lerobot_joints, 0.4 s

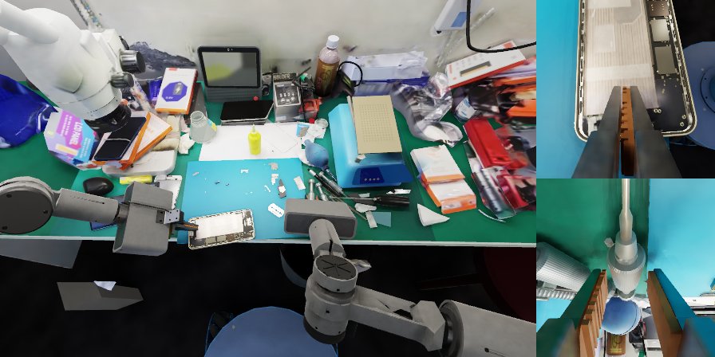R joints -30 94 -67 -162 -75 88, 522 -97 23, 68 -5 -73, 7 100 0, 22. L joints 12 49 -81 -115 54 56, 443 193 31, 8 -64 -77, -99 -12 0, 0. Camera 280 -1 575, 48 3 -88, 2 -100 -2
{"right_j1.pos": -29.9, "right_j2.pos": 94.2, "right_j3.pos": -67.4, "right_j4.pos": -162.3, "right_j5.pos": -75.4, "right_j6.pos": 87.6, "right_grip.pos": 33, "left_j1.pos": 11.7, "left_j2.pos": 48.9, "left_j3.pos": -81.0, "left_j4.pos": -115.3, "left_j5.pos": 54.1, "left_j6.pos": 55.9, "left_grip.pos": 0}

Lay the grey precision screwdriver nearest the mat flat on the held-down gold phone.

{"right_j1.pos": -30.3, "right_j2.pos": 94.3, "right_j3.pos": -67.0, "right_j4.pos": -162.8, "right_j5.pos": -75.1, "right_j6.pos": 87.6, "right_grip.pos": 13, "left_j1.pos": 12.4, "left_j2.pos": 49.2, "left_j3.pos": -80.6, "left_j4.pos": -114.7, "left_j5.pos": 53.7, "left_j6.pos": 56.2, "left_grip.pos": 0}
